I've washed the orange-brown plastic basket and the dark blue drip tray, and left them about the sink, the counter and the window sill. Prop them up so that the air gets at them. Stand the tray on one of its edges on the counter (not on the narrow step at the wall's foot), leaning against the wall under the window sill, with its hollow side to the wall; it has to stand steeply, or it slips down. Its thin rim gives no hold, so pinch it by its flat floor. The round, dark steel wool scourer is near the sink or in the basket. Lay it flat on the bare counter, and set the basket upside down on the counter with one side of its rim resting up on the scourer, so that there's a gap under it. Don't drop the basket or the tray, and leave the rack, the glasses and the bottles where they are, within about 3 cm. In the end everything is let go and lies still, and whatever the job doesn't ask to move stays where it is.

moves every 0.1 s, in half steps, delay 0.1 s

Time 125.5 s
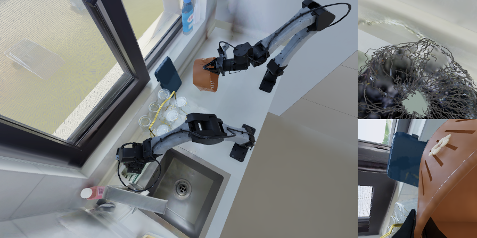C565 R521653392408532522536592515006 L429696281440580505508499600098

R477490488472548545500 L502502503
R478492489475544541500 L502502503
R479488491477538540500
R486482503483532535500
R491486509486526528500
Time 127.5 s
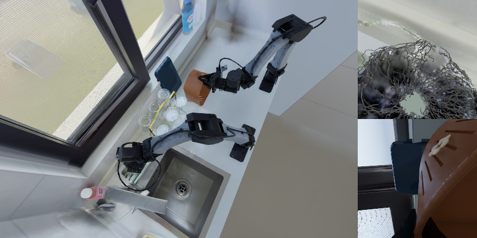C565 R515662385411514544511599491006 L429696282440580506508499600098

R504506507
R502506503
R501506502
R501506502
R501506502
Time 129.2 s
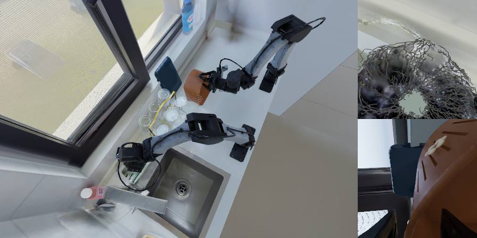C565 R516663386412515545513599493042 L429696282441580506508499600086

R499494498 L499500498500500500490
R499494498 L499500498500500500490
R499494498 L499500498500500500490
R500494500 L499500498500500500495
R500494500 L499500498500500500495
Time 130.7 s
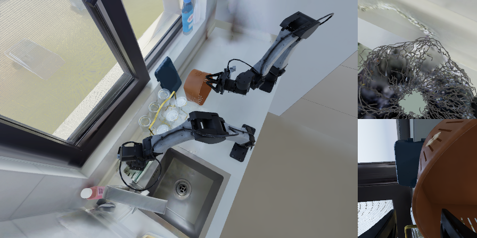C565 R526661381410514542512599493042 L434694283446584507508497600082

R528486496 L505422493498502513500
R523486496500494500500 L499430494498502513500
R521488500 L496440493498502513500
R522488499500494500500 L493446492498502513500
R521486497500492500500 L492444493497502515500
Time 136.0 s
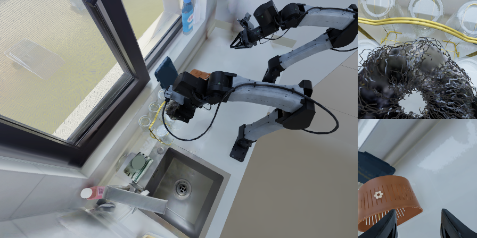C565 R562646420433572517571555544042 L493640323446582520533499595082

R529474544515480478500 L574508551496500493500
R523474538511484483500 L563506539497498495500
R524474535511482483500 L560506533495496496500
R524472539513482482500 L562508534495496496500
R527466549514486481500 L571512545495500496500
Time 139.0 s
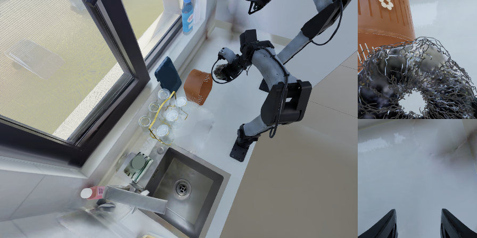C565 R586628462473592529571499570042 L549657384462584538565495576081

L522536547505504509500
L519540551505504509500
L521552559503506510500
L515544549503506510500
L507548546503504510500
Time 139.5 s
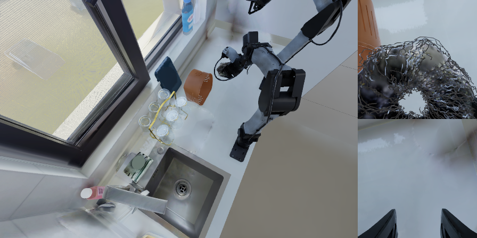C565 R586628462473592529571499570042 L555668396463583542570495571081

L501550547504504511500
L501562555504506511500
L501554543501506511500
L498556538501506511500
L495554537502506512500
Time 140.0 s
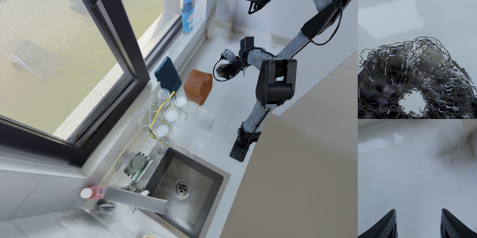C565 R586628462473592529571499570042 L556679405463582545572495569081

L493562533501506511500
L492552523499504510500
L492544514499502510500
L490534508500500509500
L489536501498498508500
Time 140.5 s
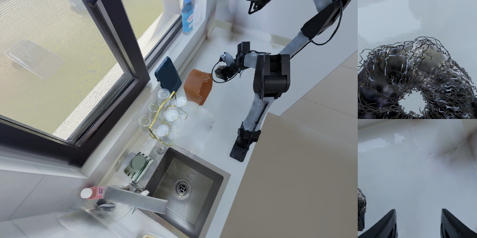C565 R586628462473592529571499570042 L556689410463580547575496566081

L491536496495498507500
L490528494495498507500
L491524491495498507500
L491524489495498507500
L491526489495498507500
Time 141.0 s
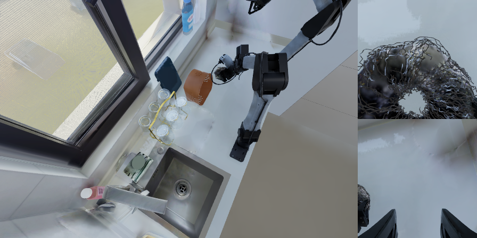C565 R586628462473592529571499570042 L556693411463580547575496566081

L490528487495498507500
L490526487495498507500
L491520489495498507500
L491514489495498507500
L491510489495498507500
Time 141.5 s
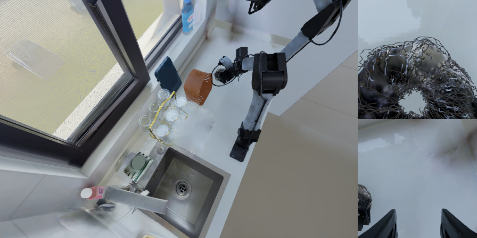C565 R586628462473592529571499570042 L555696411463580547575496566081

L491510489495498507500
L490510487494498506500
L490510487492498507500
L493510488494498506500
L496508489494498506500
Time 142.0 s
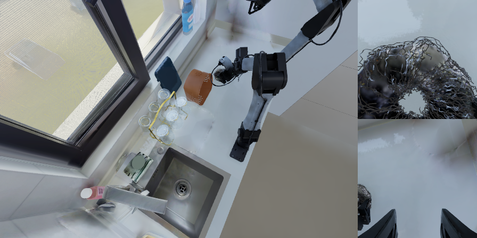C565 R586628462473592529571499570042 L555696411462580547575497566081

L497506490
L498506492
L502504495
L503504496
L503502496
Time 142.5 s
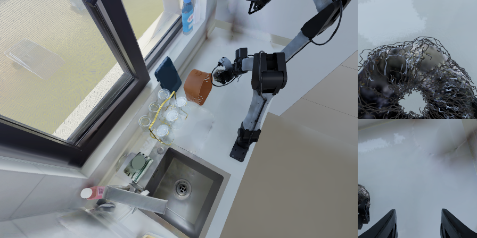C565 R586628462473592529571499570042 L554697410459580545574500567081

hold
hold
hold
L503500501499502498518
L503500501499502498518
L503502501501502497511
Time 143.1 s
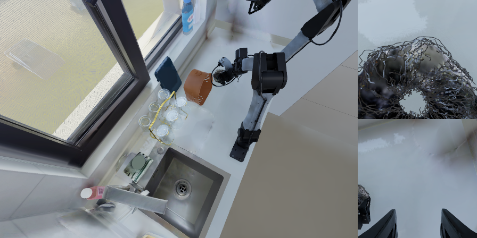C565 R586628462473592529571499570042 L554697409459580544574501567097

L505502502
L505502502
L504502500
L509490488496500497500
L513480474495498498500
L519458464494496497500
L524438457495494496500
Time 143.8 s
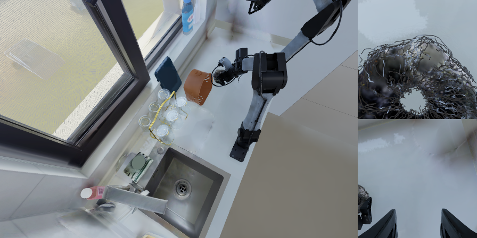C565 R586628462473592529571499570042 L555696407459581542574503567098

L519422460503486494500
L510412469510476490500
L494414476515464485500
L483416482517456481500
L473414488521450479500
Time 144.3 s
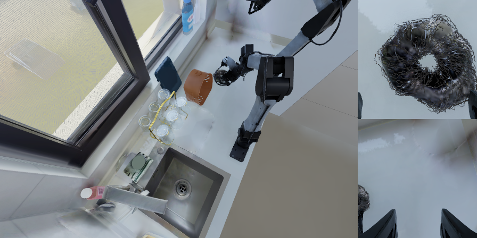C565 R586628462473592529571499570042 L558686400460584536567500574098

L465414487522446478500
L456414486524444477500
L455416484524444477500
L455416484522444478500
L456416483521444477500
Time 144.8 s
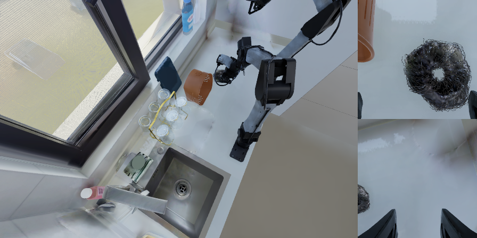C565 R586628462473592529571499570042 L553677397461586532544487589098

L456416483521444477500
L456418479521444477500
L457420476521444479500
L456422474521444479500
L457424471521444479500
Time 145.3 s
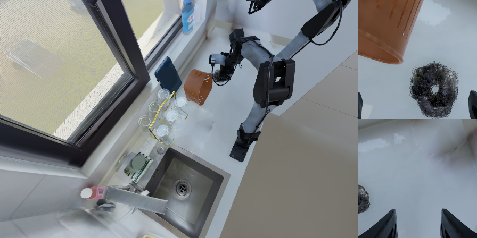C565 R586628462473592529571499570042 L546667395463589527512476596098

L456426470520444478500
L458430466520444478500
L460432465518444479500
L462438460518446479500
L462438460516446480500
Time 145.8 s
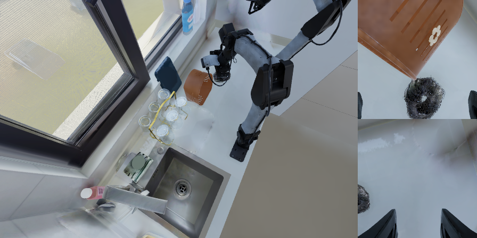C565 R586628462473592529571499570042 L538659390469593521474470592098

L461442458516446480500
L462442460517446481500
L461446458515446482500
L461448458515448482500
L459454459515448485500
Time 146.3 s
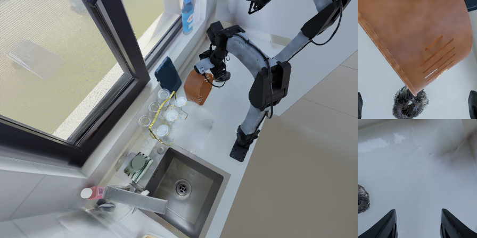C565 R586628462473592529571499570042 L530653384474595517443471577098

L462462460514452488500
L475470471510464492500
L479476475509470495500
L481480478508474498500
L478482478509474500500
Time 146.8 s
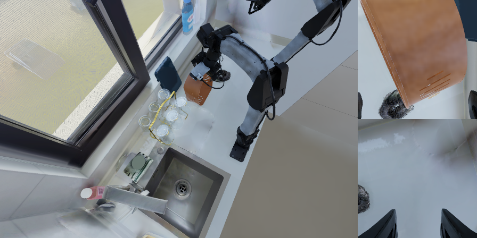C565 R586628462473592529571499570042 L525651380478596515427473563098

L479484479507476501500
L485488481505480502500
L488490482506482503500
L485492481506482503500
L483490482507482505500
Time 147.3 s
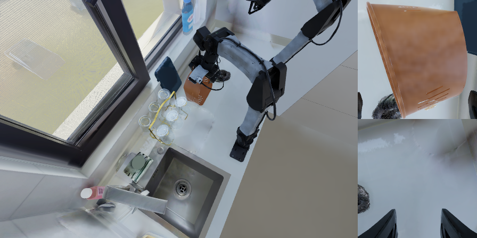C565 R586628462473592529571499570042 L523653378478597512422475557098

L483480486508484507500
L488476491508488507500
L489474492508490507500
L491474491508492507500
L491474491508492507500
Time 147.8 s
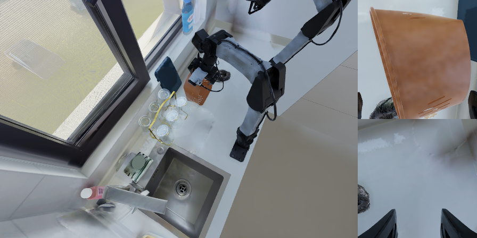C565 R586628462473592529571499570042 L522654377478597512419476554098

L492474493508492507500
L492478493506492506500
L494488497503494505500
L495496498
L496498500
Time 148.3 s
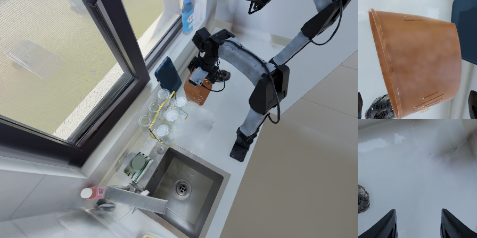C565 R586628462473592529571499570042 L522651376476596514418472550098

hold
hold
hold
hold
hold
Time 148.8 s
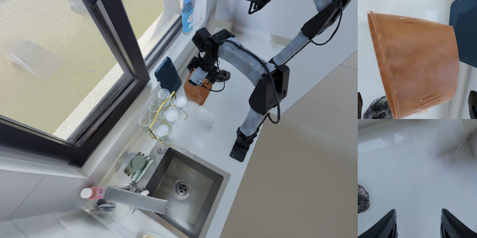C565 R586628462473592529571499570042 L521651376474596514418471549098

L492506507
L483512511502498499500
L476522514501496497500
L469534517501494497500
L468546520498496497500
L470550524
L476552518497498495500
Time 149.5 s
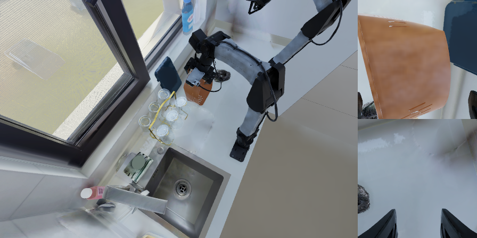C565 R586628462473592529571499570042 L516655378473595515417469547098

L480556513497500495500
L487558510496500493500
L492556507495500491500
L497548506495502491500
L499542503494502490500
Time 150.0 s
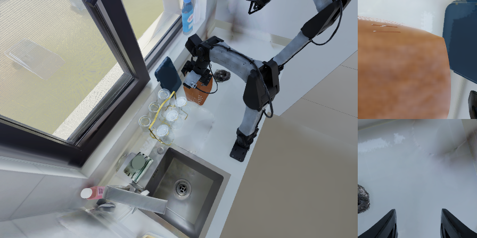C565 R586628462473592529571499570042 L513661380473595513416470545098

L503542501493502488500
L504542500492502486500
L507538501493504488500
L509536500493504483500
L510534497491504480500
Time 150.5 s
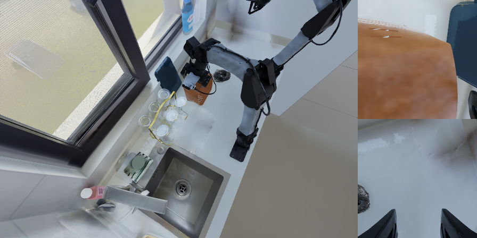C565 R586628462473592529571499570042 L513664380475596511415473546098

L511532496489504476500
L512526498486504476500
L515518498489504476500
L516516496489504476500
L517518493491504480500
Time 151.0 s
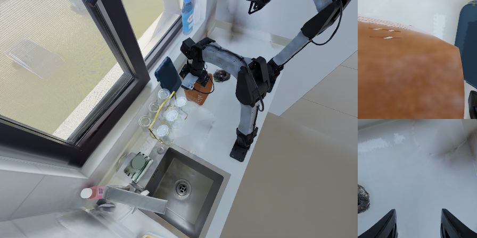C565 R586628462473592529571499570042 L513666381484598507413482546098

L514518492491504484500
L515518494493504488500
L511516496493504488500
L511516499496504489500
L508514498497504490500
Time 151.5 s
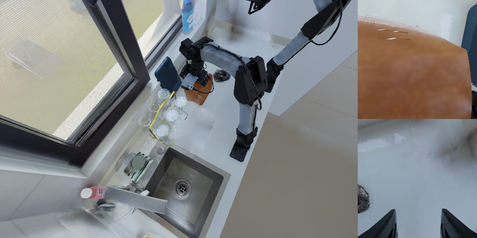C565 R586628462473592529571499570042 L513666380488599505413487547098

L507508496497502495500
L503504498
hold
hold
hold
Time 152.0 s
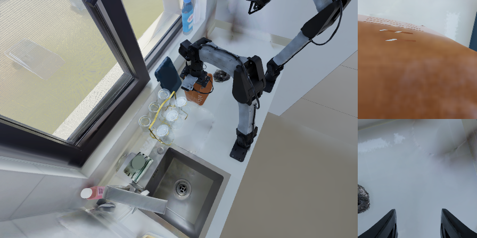C565 R586628462473592529571499570042 L514668379491600504413490548098

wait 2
L501500502500500500494
L501498502500500500494
L500500500500500500488
L500500500500500500488
L500500500500500500488
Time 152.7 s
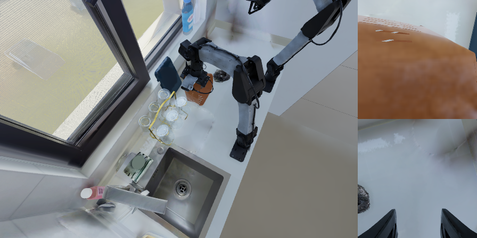C565 R586628462473592529571499570042 L514667380491600504413490548091

L500500500500500500488
L500500500500500500494
L500500500500500500494
L503490498502500503494
L505480497504500507504
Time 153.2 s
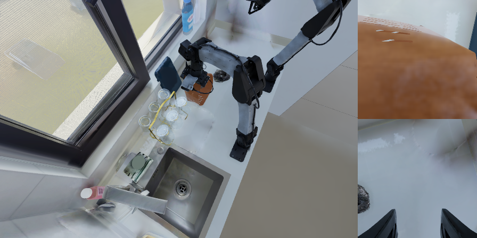C565 R586628462473592529571499570042 L514667380491600504413490548090

L510468492507500512500
L512458489509500516500
L514448488510500517500
L510442494513500520500
L505456497511498517500
L502472499507498512500
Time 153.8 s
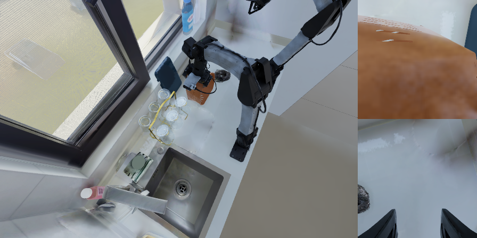C565 R586628462473592529571499570042 L517662377486599507414484549090

L498482501505496509500
L498486501505498509500
L499486503505498509500
L499486503505498509500
L499484503504498507500
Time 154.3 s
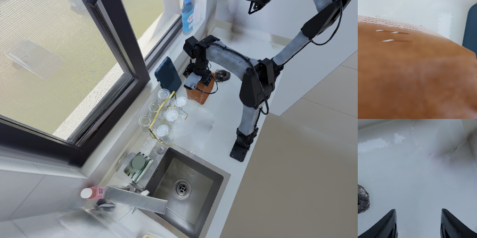C565 R586628462473592529571499570042 L517662377484598507414483548090

L497484502506498506500
L497490499
hold
hold
L500504500
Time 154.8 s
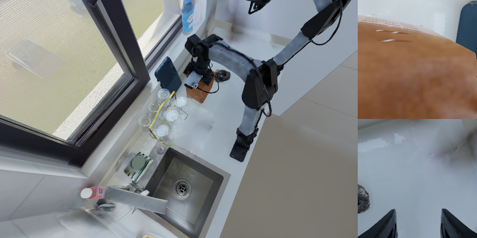C565 R586628462473592529571499570042 L517659377481598510414479547090

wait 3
L504486507505504509500
L510472513510508517500
L525450520516514528500
L534430529523518533500
L541426537527524536500
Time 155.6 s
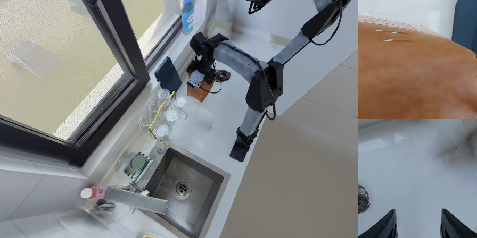C565 R586628462473592529571499570042 L522655379473595516420468551090

L539432542529526536500
L538450548529530532500
L535460554528534530500
L532464558528538530500
L532462562531540531500
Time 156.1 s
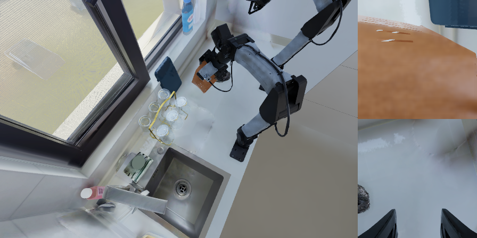C565 R586628462473592529571499570042 L531648383463586535435449557090

L536460565533542530500
L538454568535542531500
L537456571538544527500
L538456573540546526500
L534460575541548521500
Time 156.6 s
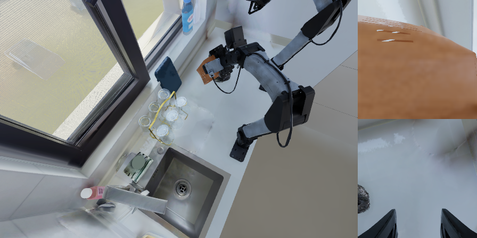C565 R586628462473592529571499570042 L539647389463574556458433561090

L535462576545552519500
L534462575546552518500
L534462573548554517500
L531456572548552517500
L530450570551552518500
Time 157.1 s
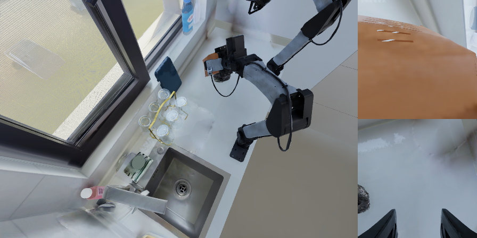C565 R586628462473592529571499570042 L545651397477562575479421558090

L527450570553552517500
L526456568552552515500
L524468572550554511500
L522474572547554511500
L517480573548556508500
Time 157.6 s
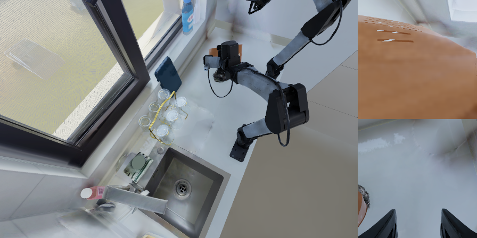C565 R586628462473592529571499570042 L548653407499543590495410543090

L515482569550556507500
L513484568550556507500
L514484566550556507500
L511486565551554506500
L505480566554550507500
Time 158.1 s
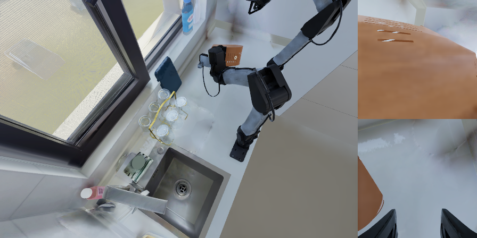C565 R586628462473592529571499570042 L547663418526529592498405530090

L498490558554544507500
L495504549550538504500
L497496531543530504500
L497500520537522505500
L496496514534518504500
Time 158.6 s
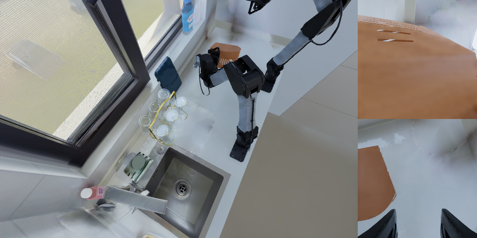C565 R586628462473592529571499570042 L546674427542513590498401516090

L493500513531514506500
L492502511525512504500
L494502506521510504500
L493496504520508507500
L494498501519506505500
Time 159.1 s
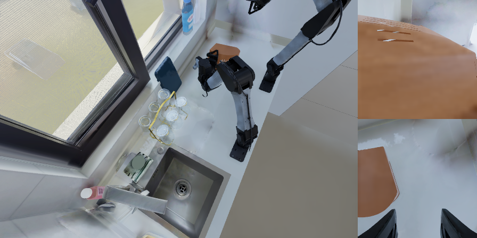C565 R586628462473592529571499570042 L545679429545506589496400509090

L494500501517506506500
L494500501515506506500
L494502501515506506500
L493504499512506505500
L493508499512506505500
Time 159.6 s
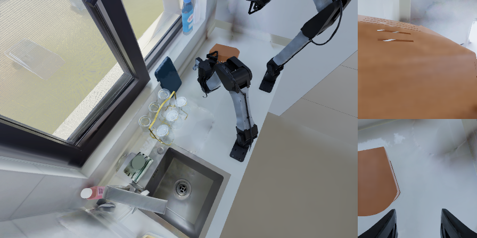C565 R586628462473592529571499570042 L545681429545504589496400506090

L495508498511504503500
L495506498509504504500
L495504498509504504500
L495504498507504505500
L495504498507504505500
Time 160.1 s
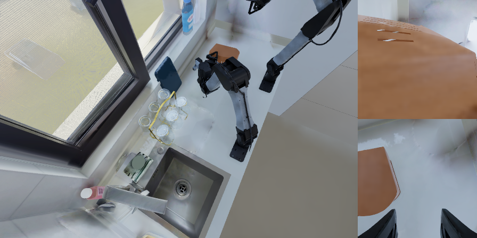C565 R586628462473592529571499570042 L545681429546502589496400504090

L495504498507504505500
L496504500506504503500
L496502500
hold
hold
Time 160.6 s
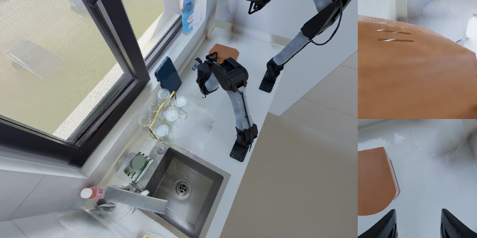C565 R586628462473592529571499570042 L544682429547500588498400501090

hold
hold
L500500500500500500514
L500500500500500500509
L500500500500500500506
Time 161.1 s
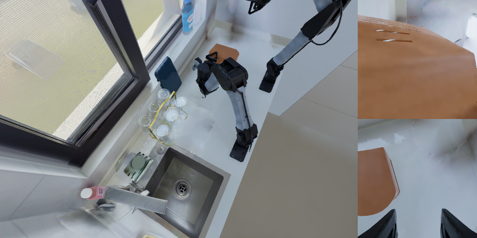C565 R586628462473592529571499570042 L544681429548499588499400500097

L500508500
L500508500
L500508500
L500514500493498499500
L500522500489498501500
L500526500489498504500
L502530499487500505500
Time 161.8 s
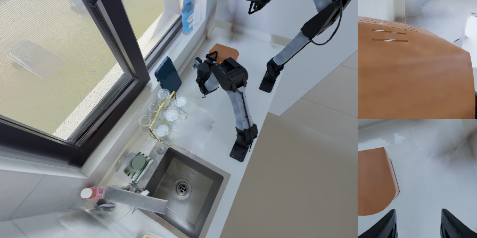C565 R586628462473592529571499570042 L544681429548500588499400501097

L503534496485500506500
L503538496483498507500
L503540496483498507500
L503542496482498505500
L503540496483498503500
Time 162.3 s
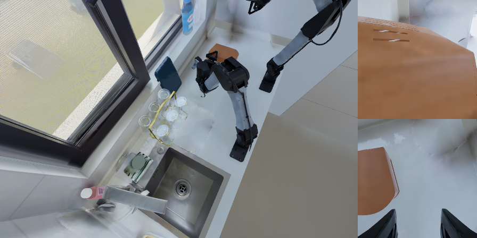C565 R586628462473592529571499570042 L544683429548505588502400505098

L504530495488498502500
L503516498495498503500
L503508498
L503504498
L503504498
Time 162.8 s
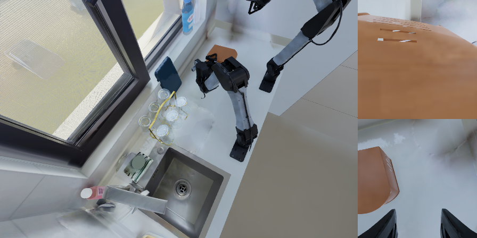C565 R586628462473592529571499570042 L543687429547510588503401510098

L503502498
hold
hold
L501494502
L500494500
